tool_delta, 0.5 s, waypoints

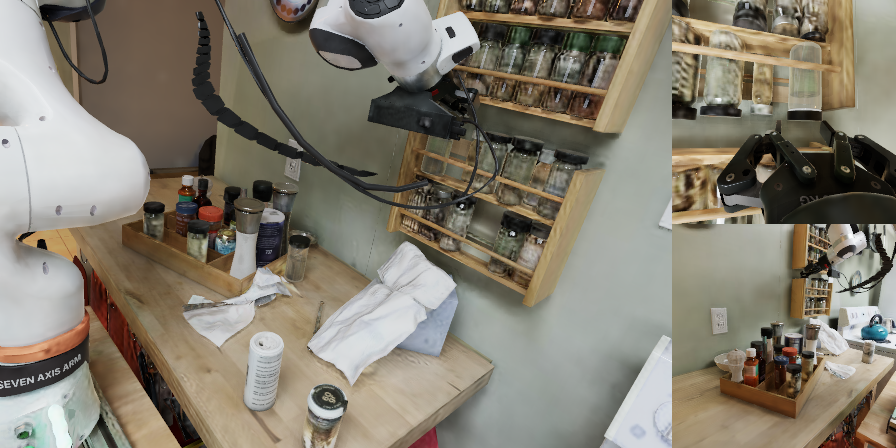R 231 72 819, 57 42 70, -78 3 62, 62. Camera 520, 7 37 92, 98 -18 0

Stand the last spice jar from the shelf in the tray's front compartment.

R516500472500500500499
